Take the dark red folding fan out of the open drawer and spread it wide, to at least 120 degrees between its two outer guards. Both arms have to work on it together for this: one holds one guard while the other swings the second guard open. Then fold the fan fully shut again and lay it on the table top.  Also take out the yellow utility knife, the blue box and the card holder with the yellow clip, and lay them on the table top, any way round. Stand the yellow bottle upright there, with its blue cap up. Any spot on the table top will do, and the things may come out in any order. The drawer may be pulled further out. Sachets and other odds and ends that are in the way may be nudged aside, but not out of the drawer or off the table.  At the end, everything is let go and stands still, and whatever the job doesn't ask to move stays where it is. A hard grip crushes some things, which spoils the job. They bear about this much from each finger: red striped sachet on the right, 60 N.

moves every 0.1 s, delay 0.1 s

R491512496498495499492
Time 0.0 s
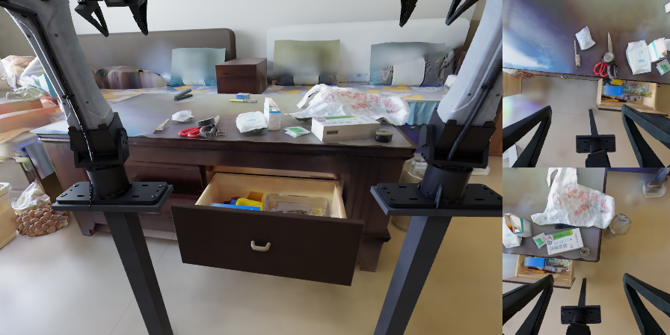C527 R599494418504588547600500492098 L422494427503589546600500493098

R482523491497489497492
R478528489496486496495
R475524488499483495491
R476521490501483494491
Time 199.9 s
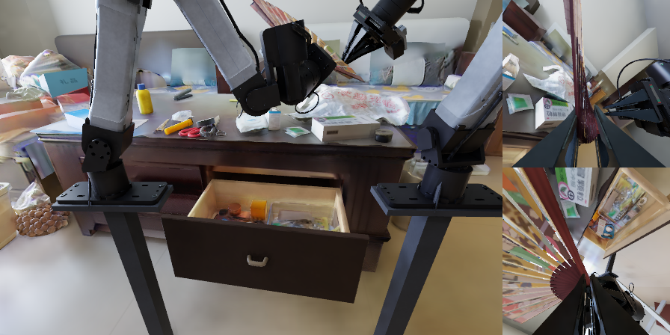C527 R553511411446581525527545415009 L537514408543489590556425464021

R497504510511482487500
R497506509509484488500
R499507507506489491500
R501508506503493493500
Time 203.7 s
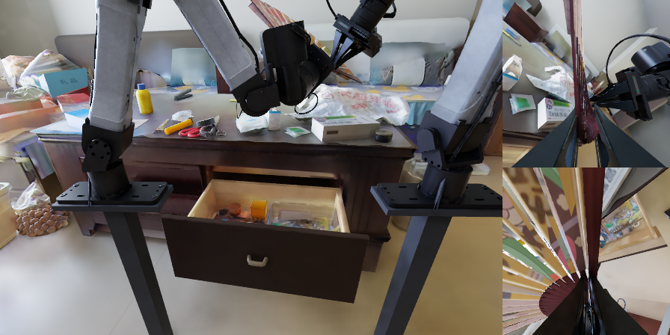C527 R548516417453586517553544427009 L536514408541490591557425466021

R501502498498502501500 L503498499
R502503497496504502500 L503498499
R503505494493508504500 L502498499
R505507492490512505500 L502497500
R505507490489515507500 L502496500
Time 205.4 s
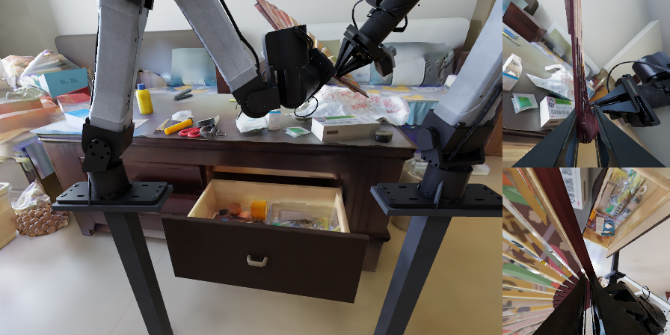C527 R551520414444580521510532406009 L537516408543491590560428464021

R501510475484504503500 L499494500500499497490
R501510476485502502500 L499495500
R502510476486502501500 L500496500
R503511476486501500500 L501496500
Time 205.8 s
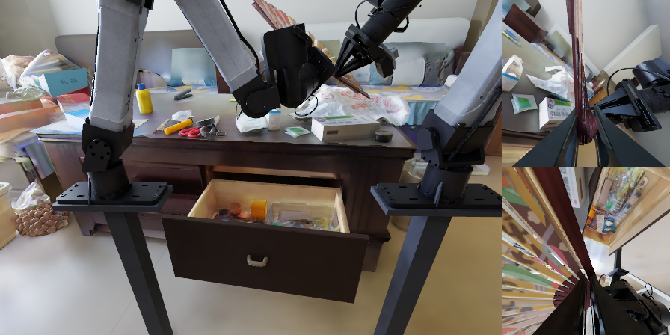C527 R550520414443579521506530405009 L536515408542490590559427465021

R503511477487501500500 L501497500
R503511477487501500500 L502497500
R503511477487501500500 L502497500
R503511477487501500500 L502497499
R503511477487501500500 L502497499
R503511477487501500500 L502497500
R503511477487500500500 L502497500
R503510477487500500500 L502498500
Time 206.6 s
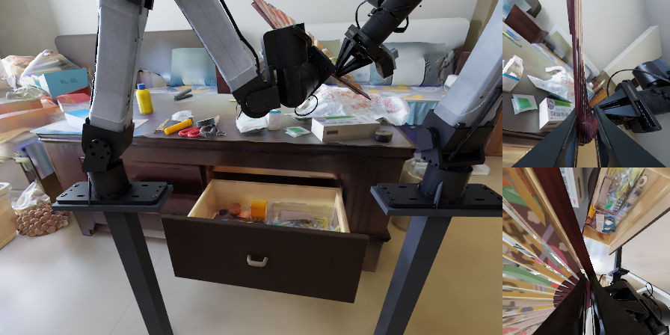C527 R550520414442579521506530405009 L536515409541490591559427466021

R503510477487500500500 L502498499
R500500500500500500500 L502498499
L502498499
L502498499
R501502496 L502500498
R501503494497500500500 L503500497
R501503493496500499500 L503500497
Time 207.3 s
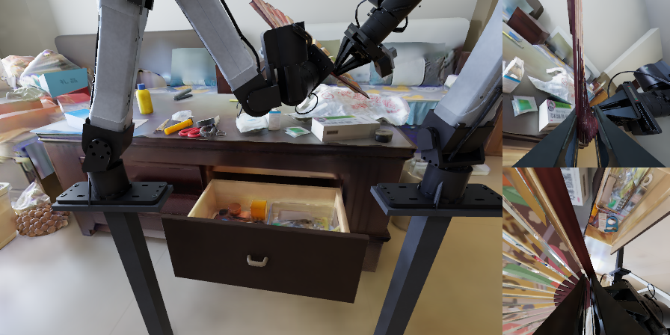C527 R550519415442578523505532405009 L536515410540490591559426466021

R501503493496500499500 L503500497
R501503493496500499500 L503500497
R501503493496500499500 L502501497
R504500491496500499500 L502501497
R506497490496500499500 L502500497
R508493489496500500500 L502500497
R510490489496500500500 L502501497
R509491488502496498505 L501502498
R507493487508491496505 L499503498
R505495487513487495508 L498505499
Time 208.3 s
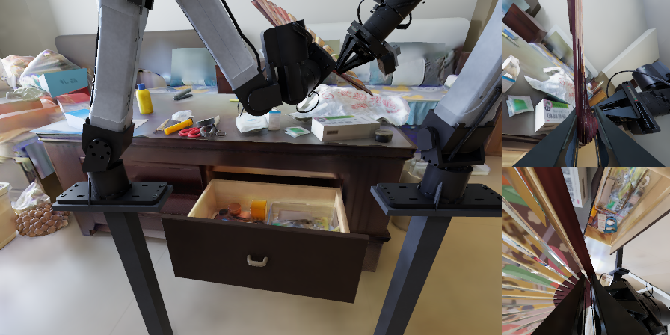C527 R551517414442578524507534406013 L537513409542488590556425464021

R505497487515486494505 L498506500
R505499489516485493508 L497508501499499504490
R504498491517485493506 L497509503499498504490
R503498494513488495500 L496510504499497505490
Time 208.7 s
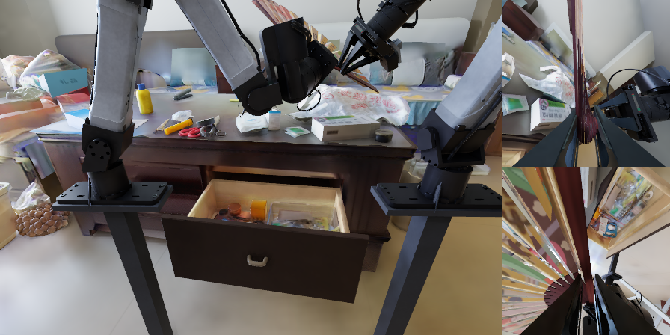C527 R552517411443578527521545413022 L538512408543487589553424463021

R502497496509492496500 L496511504499497505490
R502498496505495498500 L496511504499497505490
R502498496503497499500 L496511504499497505490
R501497496503497499500 L496511504499497505490
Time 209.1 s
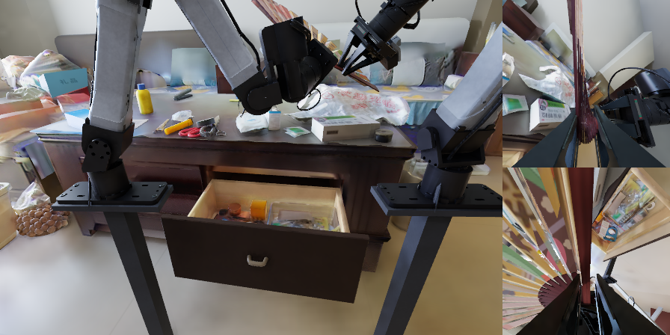C527 R552518411444578529526549417022 L538512408543487589553424463021

R501497496502498499500 L497510503499498505490
R502497496 L497510503500498505490
R501497496 L497510503500498505490
R501498496 L497510503500498505490
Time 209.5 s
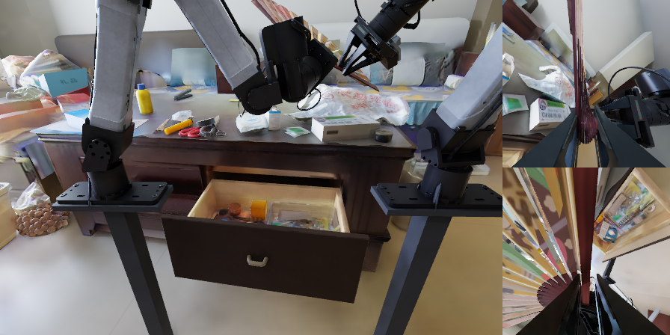C527 R553517411444578529528551419023 L538512408543487589553423463021

R501498497 L497510503500498505490
R501499497 L497510503500498505490
L497509502500498505490
L498508501500498504490
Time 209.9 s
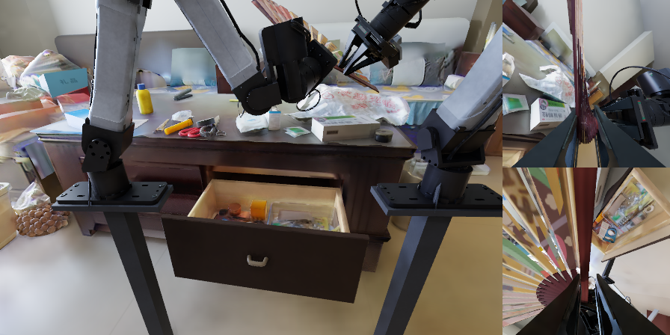C527 R553517410444578528528550418023 L537512408543488589554424463021

R499498501 L499506501500498503490
R499498502 L500505501
R499498502 L501505501
R500498502 L501505500
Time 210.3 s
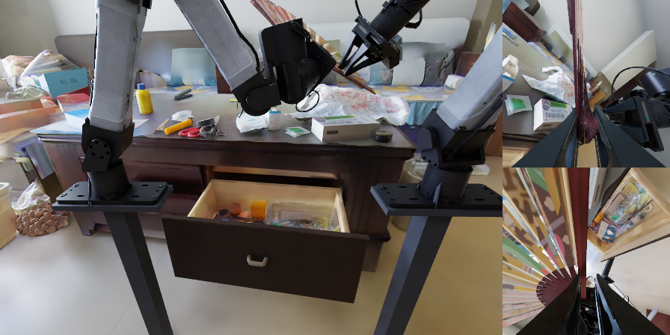C527 R553517410444578528528550418023 L537513408542488590555425464021

R500498502 L502505500
R500498502 L502504500
R499498502 L502504500
R499498502 L502504500
R499498502 L502504500
R500498502 L501504500
R499498502 L501503500
R499498502
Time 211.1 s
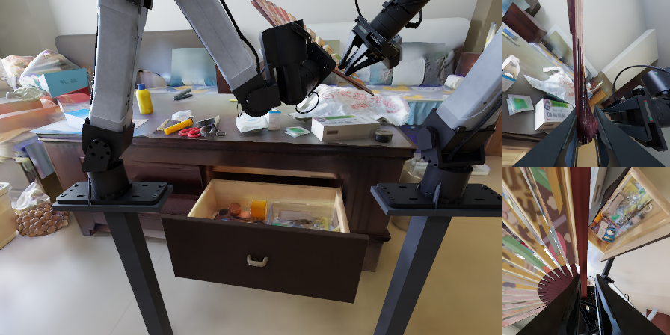C527 R553517410444578528528550418023 L537514408542489590556425465021

R499498501
R500498502
R500498502
R501499504501500502500
R502499506502501503500
R503500508502501504500
R503501509502500505500
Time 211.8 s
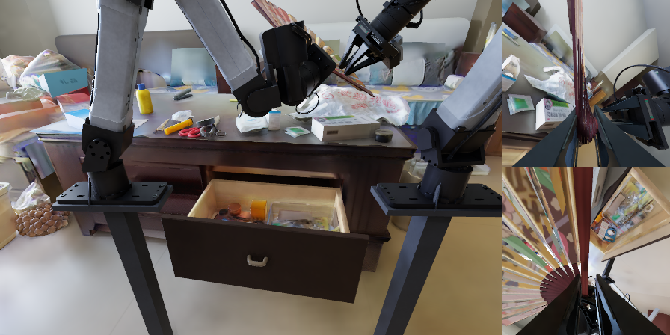C527 R554517411444577530527551418023 L537514408542489590557426465021

R500503507501499504500
R497506505500498503500
R495508503
R494510503
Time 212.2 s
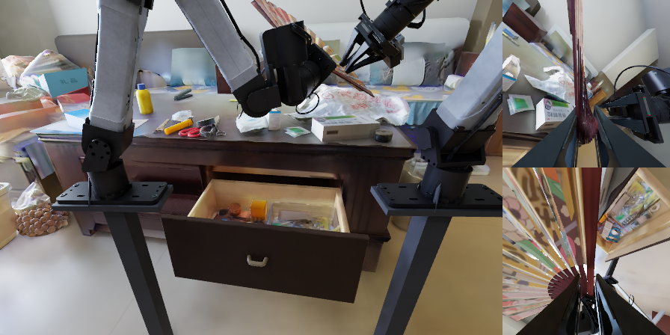C527 R554516413442575532524553419023 L537514408542489590557426465021

R494511502
R495513502
R495513500
R495512499497499501500
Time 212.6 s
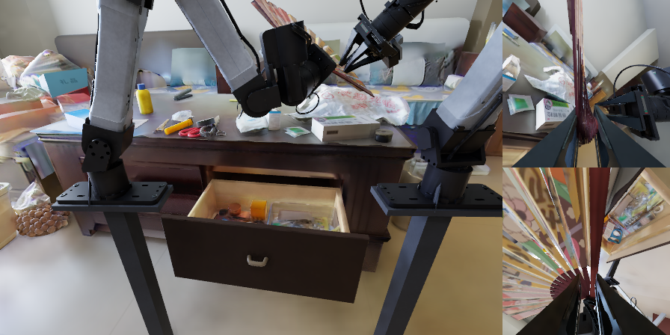C527 R554516414442574533524555420023 L537514408542489590557426465021

R495512498497499501500
R495512497497499501500
R496509498497499500487
R498504499499499500487
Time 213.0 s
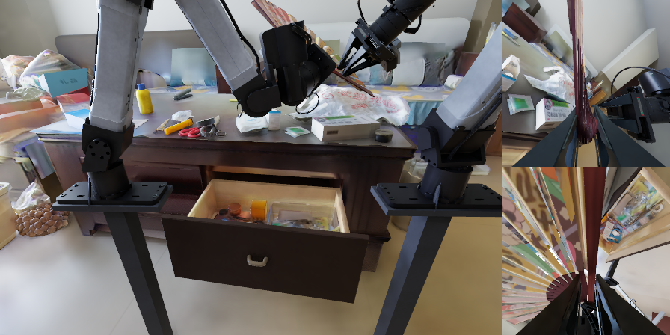C527 R553519413442575531525553419018 L537514408542489590557426465021

R499501500500500500492
hold
hold
hold
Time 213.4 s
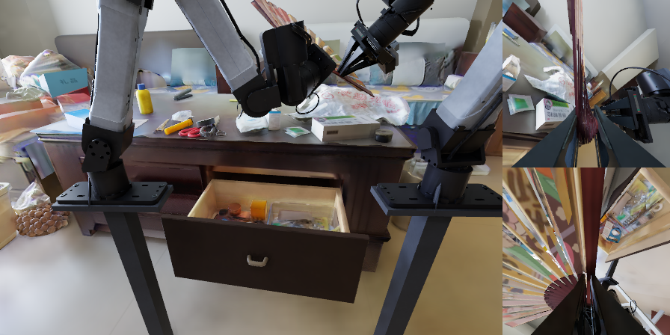C527 R553519414442575531525553419010 L537514408542489590557426465021

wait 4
R500499498500500500508
R500500496500500500508
R500500495500500500512
R500500494500500500508
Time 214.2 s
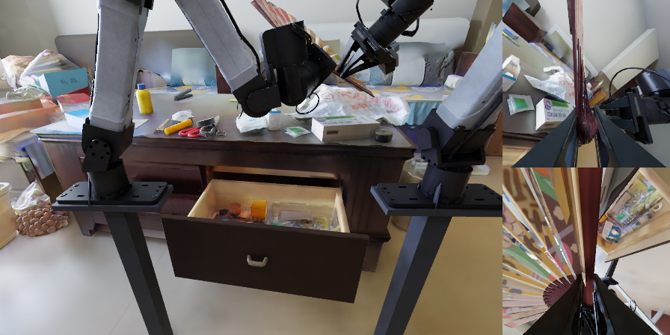C527 R553520413442575531525553419020 L537514408542489590557426465021

R499500496500500500505
R499500497
R499501499
hold
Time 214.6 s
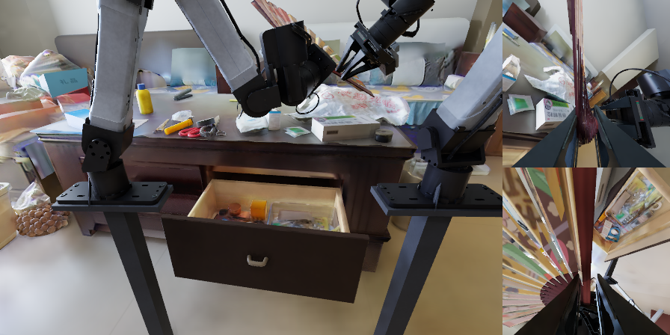C527 R552520412441575530525552419024 L537514408542489590557426465021

hold
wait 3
R500500501501500500495
R500500501501500500495
R500500501501500500492
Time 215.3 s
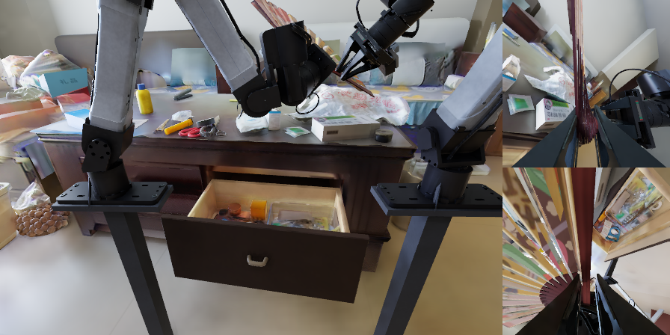C527 R552520412441575531525553419020 L537514408542489590557426465021

R500500501500500500494
R500500500499500500492
R500500499499500500494
R500500499499500500495
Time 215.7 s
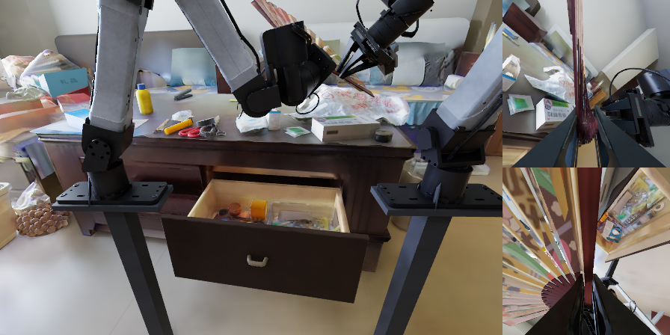C527 R552520413441574532525554420011 L537514408542489590557426464021

hold
hold
hold
hold
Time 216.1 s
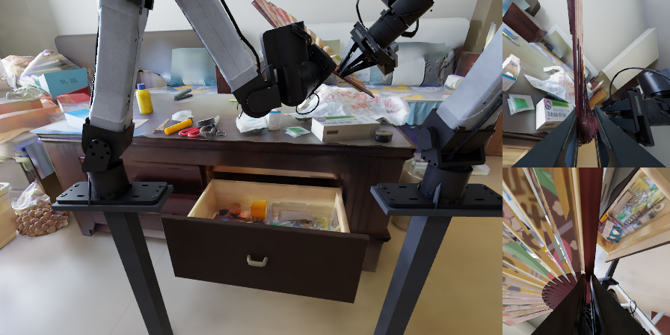C527 R552520413441574532525554419010 L537514408542489590557426464021

hold
hold
hold
hold
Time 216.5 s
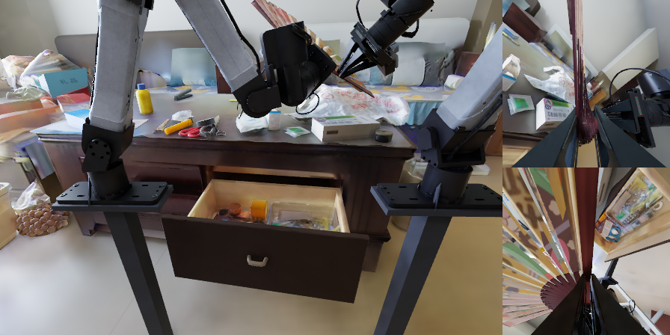C527 R552520412441575531525553419010 L537514408542489590557426465021

hold
R500499501500500500506
R500499501500500500506
R500499501500500500509
R501498501500500500506
R500499502
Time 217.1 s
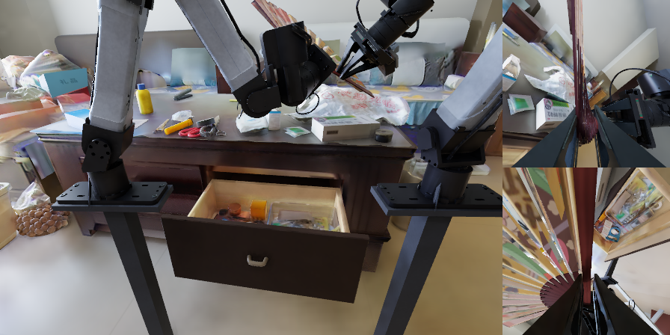C527 R552520412441575531525553419020 L537514408542489590557426465021

R499501503
R498503503
R497504503
R498503503
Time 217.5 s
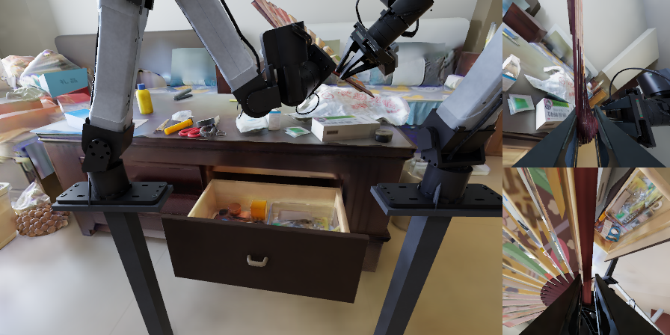C527 R552520412441575530525552418020 L537514408542489590557426465021

R499503503
R500503504
R500503504
R500503504
R500503504
